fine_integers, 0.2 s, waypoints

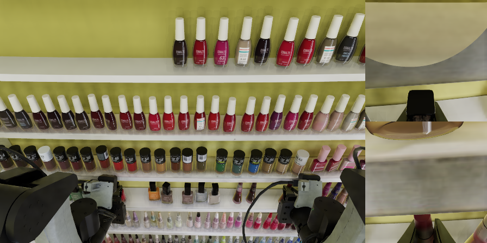R 479 -291 -75, 96 0 -27, -1 -100 -2, 15. L 480 187 -84, 97 -10 -24, -10 -100 1, 16. Camera 66 -16 503, 77 3 -63, 2 -100 -1
47919,-29115,-7490,-24951,277,-18958,1489,47987,18715,-8412,24193,-1147,18972,1601

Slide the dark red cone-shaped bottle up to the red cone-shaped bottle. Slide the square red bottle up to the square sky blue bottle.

47987,-31276,-7271,-24914,-225,-18966,0,47574,20626,-8723,24235,-1661,18662,120
